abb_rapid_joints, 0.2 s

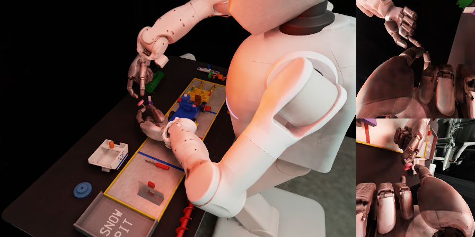R joints 108 -11 -41 61 -7 20 -20, 523 11 172, -45 58 -68, -70 24 67, 38, tips -56 -69 198, -52 -117 199, -28 -77 96, -8 -81 90, 9 -89 81. L joints 40 -38 16 92 -8 -43 28, 494 34 130, 60 -78 17, 63 33 -71, 3, tips -46 87 188, -46 98 189, -29 79 95, -10 81 92, 9 87 82. Camera 94 682 765, 27 -68 -68, -93 -36 0
T_ROB_R: MoveAbsJ [107.8,-11.4,-40.7,61.0,-6.6,19.5,-19.8], vmax, fine, tool0;
T_ROB_R: g_MoveTo 38.3;
T_ROB_R: Set_thumb [-55.7,-68.8,198.4];
T_ROB_R: Set_index [-52.2,-116.8,199.0];
T_ROB_R: Set_middle [-28.0,-76.6,96.3];
T_ROB_R: Set_ring [-8.0,-81.2,89.5];
T_ROB_R: Set_little [9.5,-88.5,80.6];
T_ROB_L: MoveAbsJ [40.1,-37.6,16.0,91.9,-7.5,-42.7,27.7], vmax, fine, tool0;
T_ROB_L: g_MoveTo 2.6;
T_ROB_L: Set_thumb [-45.7,87.4,188.5];
T_ROB_L: Set_index [-46.1,97.8,189.0];
T_ROB_L: Set_middle [-28.7,78.6,95.2];
T_ROB_L: Set_ring [-9.8,81.1,91.5];
T_ROB_L: Set_little [8.7,87.5,81.7];

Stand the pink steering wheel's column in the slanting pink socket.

T_ROB_R: MoveAbsJ [107.6,-10.8,-40.7,60.9,-6.5,19.1,-20.6], vmax, fine, tool0;
T_ROB_R: g_MoveTo 45.4;
T_ROB_R: Set_thumb [-57.0,-66.5,198.9];
T_ROB_R: Set_index [-53.5,-119.4,199.6];
T_ROB_L: g_MoveTo 0.0;
T_ROB_L: Set_ring [-9.8,81.0,91.6];
T_ROB_L: Set_little [8.6,87.5,81.6];
